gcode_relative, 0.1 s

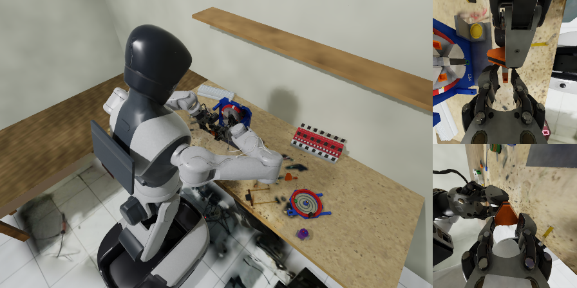R 383 14 192, 5 82 -57, 18 -57 -80, 48. L 395 55 170, 19 -57 -80, -98 -7 -19, 22. Camera -269 -590 1164, 47 43 -77, 67 -74 0

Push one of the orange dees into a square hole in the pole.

T1 G91 G1 X0.0 Y0.0 Z0.0 A0.0 B0.0 C0.0 S3.1
T2 G91 G1 X-2.1 Y9.4 Z11.0 A0.0 B0.0 C0.0 S23.4
